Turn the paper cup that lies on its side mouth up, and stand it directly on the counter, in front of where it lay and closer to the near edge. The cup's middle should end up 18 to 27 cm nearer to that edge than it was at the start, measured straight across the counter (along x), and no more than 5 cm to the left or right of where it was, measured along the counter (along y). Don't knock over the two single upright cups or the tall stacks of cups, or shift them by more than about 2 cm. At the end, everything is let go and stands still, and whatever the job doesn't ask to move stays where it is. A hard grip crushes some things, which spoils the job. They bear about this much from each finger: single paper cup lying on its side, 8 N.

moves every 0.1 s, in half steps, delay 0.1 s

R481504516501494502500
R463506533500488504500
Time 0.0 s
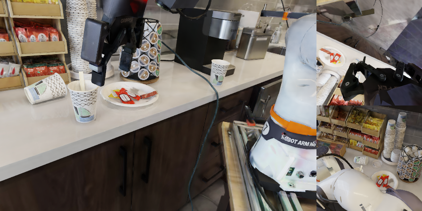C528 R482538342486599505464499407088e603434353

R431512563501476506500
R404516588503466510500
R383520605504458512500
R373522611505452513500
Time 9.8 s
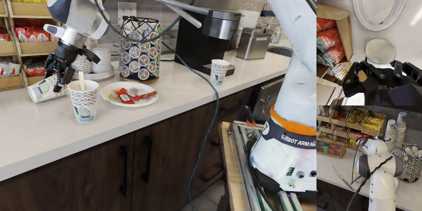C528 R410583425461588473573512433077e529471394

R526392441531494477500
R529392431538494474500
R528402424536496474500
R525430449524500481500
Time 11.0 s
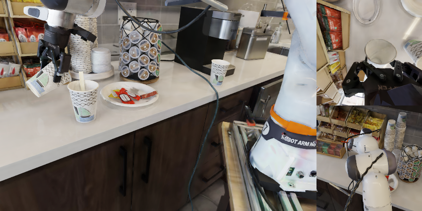C528 R416569414476597491578514439077e533459381

R494498501
R496506505
R498508505
R496508505
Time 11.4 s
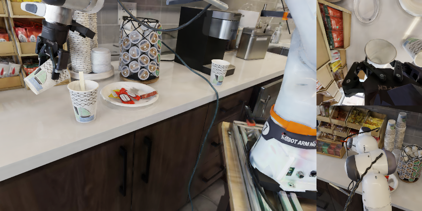C528 R416567414476597491578514438077e534458380

R495508503
R494506501
R494504501
R496502500
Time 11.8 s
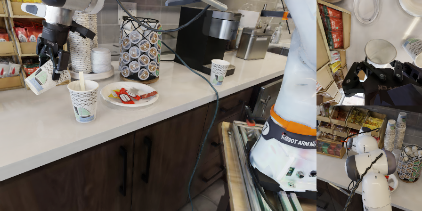C528 R416568414476597491578514438077e533459380

hold
hold
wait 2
R501490477507496496500
R506480454517494489500
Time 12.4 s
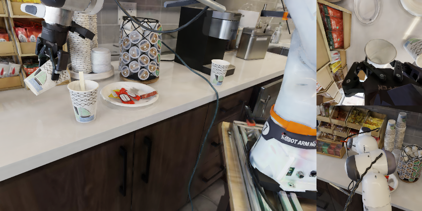C528 R416568414476597492578514439077e533459379

R512470424532492479500
R522460399543492471500
R531458390551490467500
R535458394554490465500
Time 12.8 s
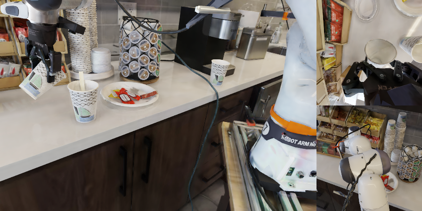C528 R416566404487599507583515446077e532458372

R541466409556492464500
R543474422558492463500
R542482429558492463500
R537492429558490463500
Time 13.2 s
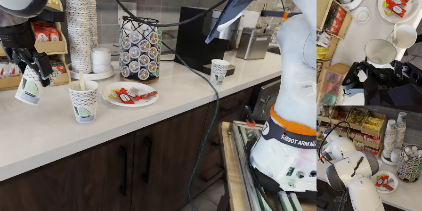C528 R422561388504594535589512455077e532458359

R539508428558490463500
R544518428558490463500
R555540437558490463500
R565558446558490463500
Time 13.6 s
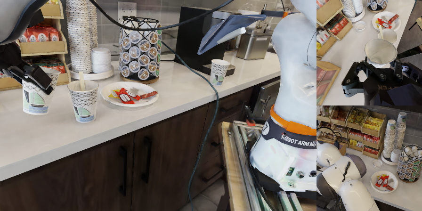C528 R430561375518578560593506464077e529464347

R559566474544492473500
R548566498531494482500
R530550514517498489500
R517534520509502495500
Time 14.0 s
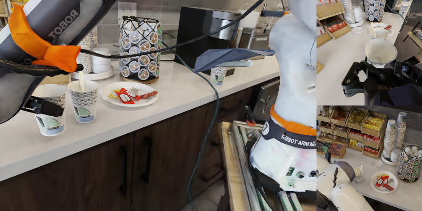C528 R438571369524559577595501470077e525473337

R513520516
R508516507
R505514502
R504516500
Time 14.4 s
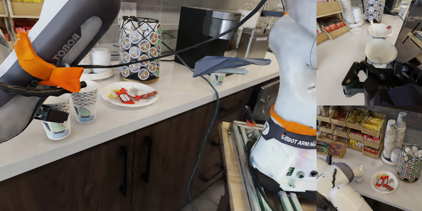C528 R440575371525557579595500469077e524476336

R504514498
R502510499
R501508497
R501506497
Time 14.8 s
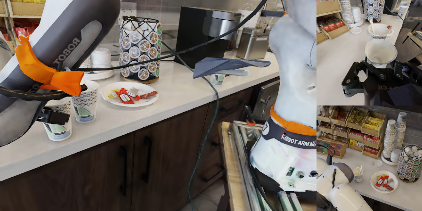C528 R440576371526556579595500469077e524476336

R501506497
R501506497
R501506497
R501506497
R502506499
R502504499
R504502498
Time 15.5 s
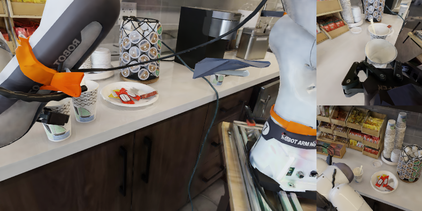C528 R440577371525556579595500469077e523476336

R504502498
R504502498
R504502498
R504502498
R504502498
R504502498
R504502498
R504502498
R504502498
R504502498
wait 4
R502502499497500499511
R502502499497500499511
R502500499499500498510
R499492503
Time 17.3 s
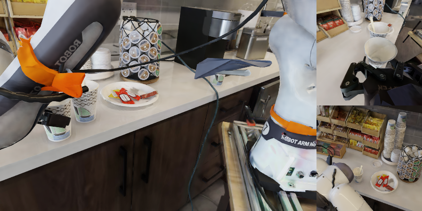C528 R440578371525557578595500469087e524476336

R497490504
R497490504
R497490504
R497490504
R497492504
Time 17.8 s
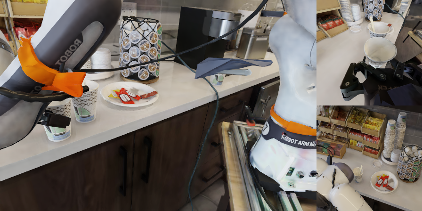C528 R440578371525558578595500469088e524476336

R499494503
R499496503
R494488488
R488478472
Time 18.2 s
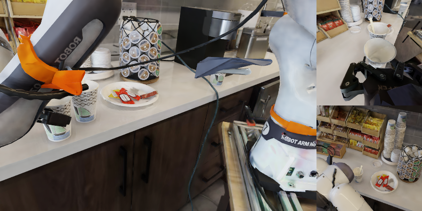C528 R441577371526557578595500469088e524476336

R479464446
R471452423
R470452416
R471460418
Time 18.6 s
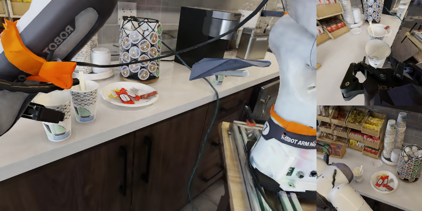C528 R438570365526557578595500469088e524476335

R478484444
R483504468
R489516488
R493520495
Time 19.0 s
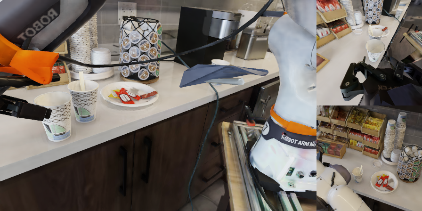C528 R436565357525557578595501469088e524478333

R494518497
R494512497
R495506498
hold
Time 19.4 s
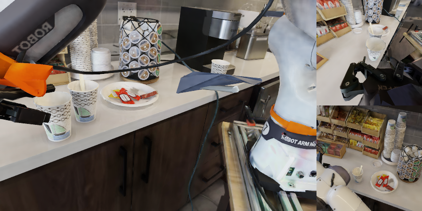C528 R436567356526557578595500469088e523480332

hold
R501496497
R502496499
hold
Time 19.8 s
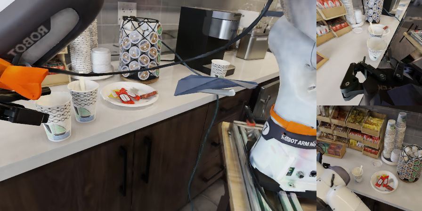C528 R435567356526557578595499469088e523481332

hold
hold
hold
hold
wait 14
